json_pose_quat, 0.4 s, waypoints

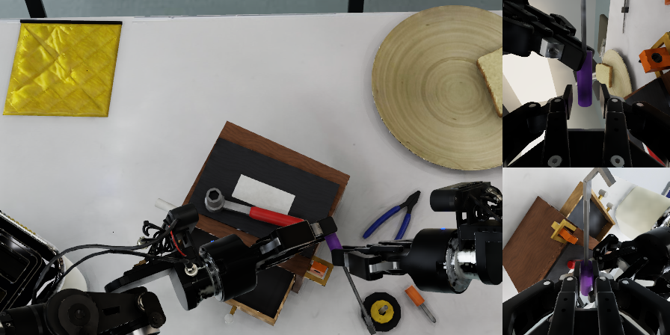R 315 -123 211, 21 73 -65, -32 68 66, 16. L 350 -96 208, 37 -90 -22, 1 24 -97, 34. Camera 101 5 1175, 33 -1 -94, -3 -100 0
{"right": {"position": [0.315, -0.123, 0.211], "rotation": [0.164, -0.110, 0.901, 0.386], "gripper": 0.016}, "left": {"position": [0.350, -0.096, 0.208], "rotation": [0.151, -0.116, 0.771, -0.607], "gripper": 0.034}}

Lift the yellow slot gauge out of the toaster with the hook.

{"right": {"gripper": 0.000}, "left": {"position": [0.351, -0.097, 0.207], "rotation": [0.151, -0.116, 0.771, -0.608], "gripper": 0.030}}
